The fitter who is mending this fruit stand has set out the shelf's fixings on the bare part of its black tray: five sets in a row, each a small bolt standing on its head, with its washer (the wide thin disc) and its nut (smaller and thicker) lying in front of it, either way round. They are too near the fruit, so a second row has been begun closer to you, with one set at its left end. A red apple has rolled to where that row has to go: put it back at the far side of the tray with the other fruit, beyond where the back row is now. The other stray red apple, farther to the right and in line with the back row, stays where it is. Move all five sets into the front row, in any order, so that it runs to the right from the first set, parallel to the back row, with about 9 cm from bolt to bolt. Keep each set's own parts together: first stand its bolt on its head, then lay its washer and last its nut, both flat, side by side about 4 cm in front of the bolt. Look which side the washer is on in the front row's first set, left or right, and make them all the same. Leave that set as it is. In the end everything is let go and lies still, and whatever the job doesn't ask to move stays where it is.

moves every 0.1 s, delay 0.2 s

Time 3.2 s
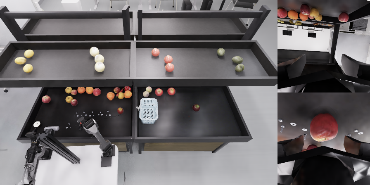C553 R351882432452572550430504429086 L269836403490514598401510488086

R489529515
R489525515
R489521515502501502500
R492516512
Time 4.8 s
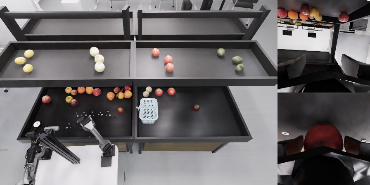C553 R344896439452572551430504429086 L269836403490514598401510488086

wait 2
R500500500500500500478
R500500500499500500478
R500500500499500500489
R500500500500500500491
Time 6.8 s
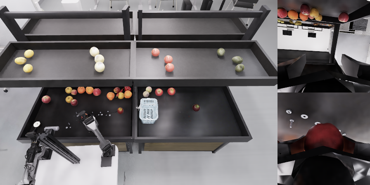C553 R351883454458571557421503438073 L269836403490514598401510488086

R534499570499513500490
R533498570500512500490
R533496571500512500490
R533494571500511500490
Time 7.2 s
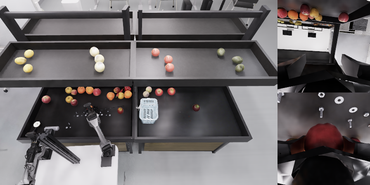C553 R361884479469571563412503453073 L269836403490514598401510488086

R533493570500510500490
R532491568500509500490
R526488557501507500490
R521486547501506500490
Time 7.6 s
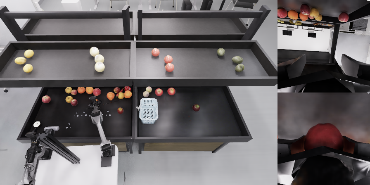C553 R371887503478572566406502465073 L269836403490514598401510488086

R514483533502504500490
R509481524502502500490
R504478514
R501476509
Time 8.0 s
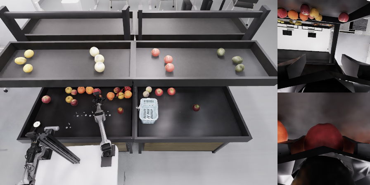C553 R378890518482573566404502472073 L269836403490514598401510488086

R499475505503500500490
R498474505503500501490
R498474505504500501490
R498473505504500500490
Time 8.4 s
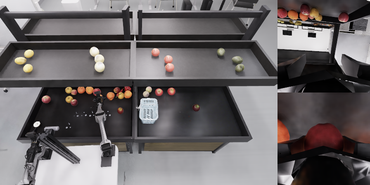C553 R379891519483574565404502473073 L269836403490514598401510488086

R498476504504500501490
R498480503503500500490
R499488502
R499497500
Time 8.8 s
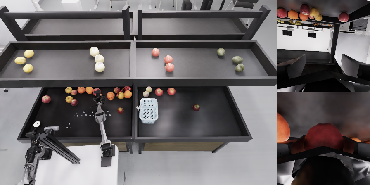C553 R379887520483572567404503473073 L269836403490514598401510488086

hold
hold
R499510500
R499519501
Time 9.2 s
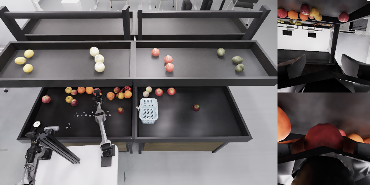C553 R379885521483572568404503473073 L269836403490514598401510488086

R499526501
R499530502
R499527502
R499521502
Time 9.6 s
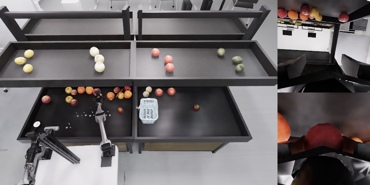C553 R379889520483572567404503473073 L269836403490514598401510488086

R499515503
R499511503
R499507503
R499504502
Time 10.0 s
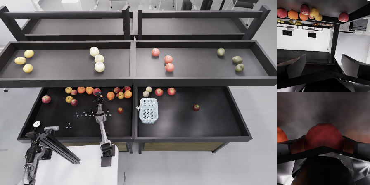C553 R379896520484573567404503473073 L269836403490514598401510488086

R499502502
R499502502
R499502502
R499503502
R499502501
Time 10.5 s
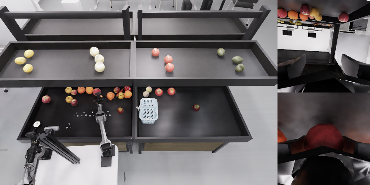C553 R379897520483572567404503473073 L269836403490514598401510488086

R499502501
hold
hold
hold
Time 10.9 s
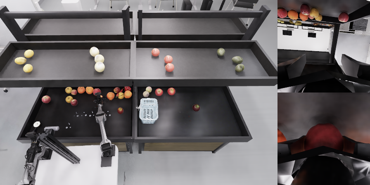C553 R379897521483572568404503473073 L269836403490514598401510488086

hold
R500500500500500501514
R500500500500500501513
R500500499500500500509
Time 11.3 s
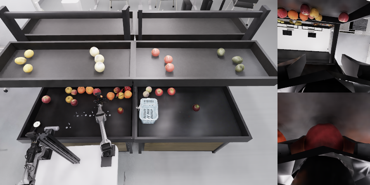C553 R379898521483572568404503473075 L269836403490514598401510488086

hold
R502488489494500499500
R504475480489500497500
R498466460482498495500
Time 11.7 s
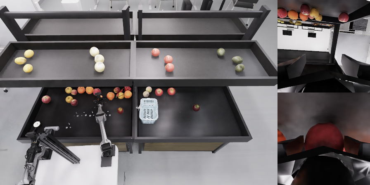C553 R379897521483572568404503473085 L269836403490514598401510488086

R491462444477496494500
R477480432471492492500
R466500425466490490500
R462518424468488489500
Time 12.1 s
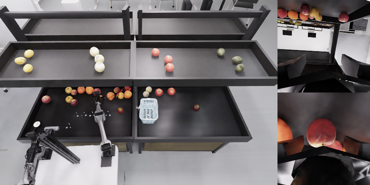C553 R378884510486583555405503470085 L269836403490514598401510488086

R462524425473488490500
R470529437480490492500
R477530446484491493500
R490530462488495494500
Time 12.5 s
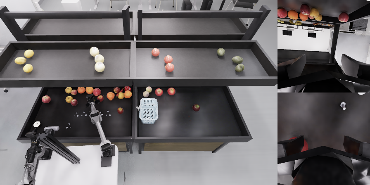C553 R365884490489595530410503457085 L269836403490514598401510488086

R500530474489497495500
R506523483492499496500
R508519487493500496500
R508516487493500497500
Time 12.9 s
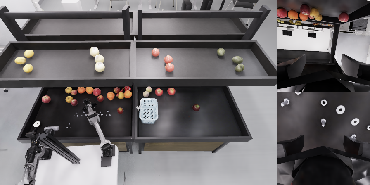C553 R358889481490597522413502451085 L269836403490514598401510488086

R508516487493500497500
R508516487493500496500
R508516486493500496500
R508514487493500497500
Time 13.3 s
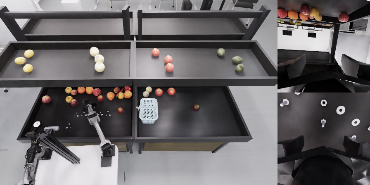C553 R358890481490597522413502451085 L269836403490514598401510488086

R506509490494500497500
R504505494496500498500
R502501498
R500498501
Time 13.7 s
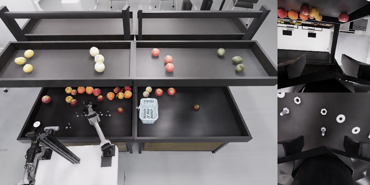C553 R360893478493598517413502451085 L269836403490514598401510488086

R500497502
R500498501
hold
hold
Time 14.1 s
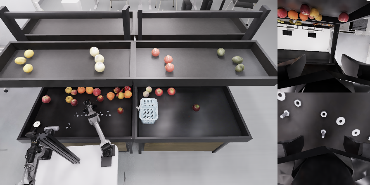C553 R360893478494599516413502451085 L269836403490514598401510488086

hold
R501509501498500500460
R501518501496500500460
R501522500495500500460
R501523498494500500476
R501514498496500500489
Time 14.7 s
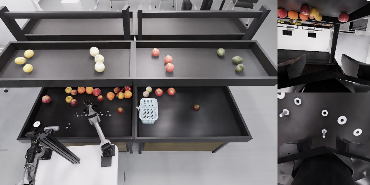C553 R360896479493599514413501451046 L269836403490514598401510488086

R500506498
R500501498
hold
hold
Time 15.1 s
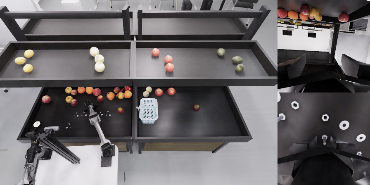C553 R361900478494599511413500451029 L269836403490514598401510488086

R499500499499500500472
R499501499499500500472
R500501499500500500486
hold
hold
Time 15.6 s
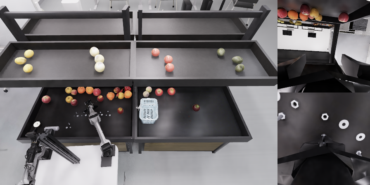C553 R361900478493599510413499451003 L269836403490514598401510488086

hold
R501490492500499500498
R503478485
R507479463500497500498
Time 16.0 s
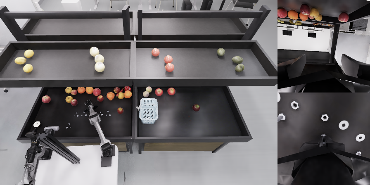C553 R361900478494599510413499451003 L269836403490514598401510488086

R508483446501496501498
R508493437502495501498
R507501435502494501498
R505508445502494501498
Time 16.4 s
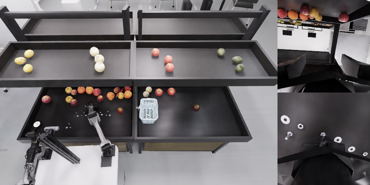C553 R366894464495600508414499450003 L269836403490514598401510488086

R505512454502495501498
R502518472501497501498
R501522485
R499517495
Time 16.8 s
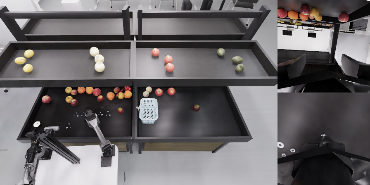C553 R369895445493599509417499444003 L269836403490514598401510488086

R499513497
R500512496
R500512495
R500512495
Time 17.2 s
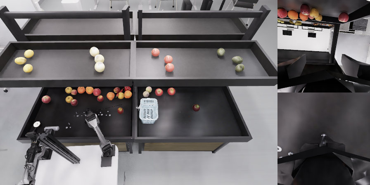C553 R369896444491599511417499444003 L269836403490514598401510488086

R500509496
R500505497
R500502499
hold
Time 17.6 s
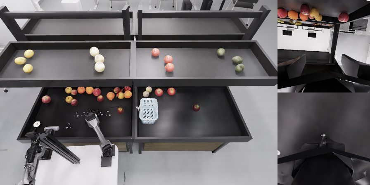C553 R369899443492599509417499444003 L269836403490514598401510488086

hold
R500501500500500499531
R500500500500500499531
R496487507499500500521
R493474515
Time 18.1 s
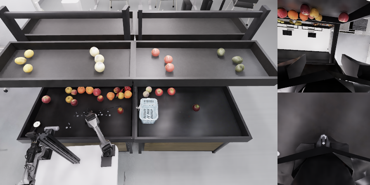C553 R369899443493599509417499444020 L269836403490514598401510488086

R481475535498501499500
R473481551498501498500
R474490554498501498500
R479496547497501497500
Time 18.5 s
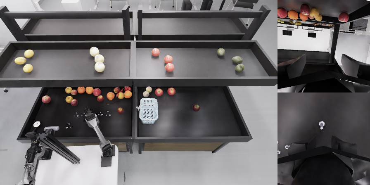C553 R363894451492599509418498443032 L269836403490514598401510488086

R487498533497501497500
R493496525498502497500
R499493515
R502489508
